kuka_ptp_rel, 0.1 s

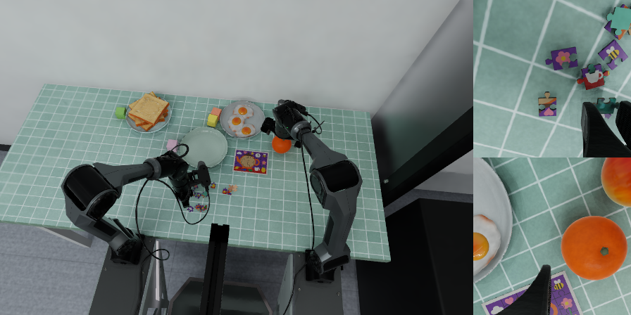R joints 24 112 -87 -13 60 53, 404 -168 101, 23 -10 -97, -40 -92 0, 99. L joints -38 91 -41 -1 44 33, 185 154 30, 0 0 -100, -94 -35 0, 20. Camera -153 -37 979, 46 3 -89, 9 -100 2

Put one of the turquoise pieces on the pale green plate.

R: GRIP(99.8)
L: PTP_REL {A1 -0.01, A2 -0.01, A3 -0.04, A4 0.00, A5 0.05, A6 -0.01}
L: GRIP(18.4)
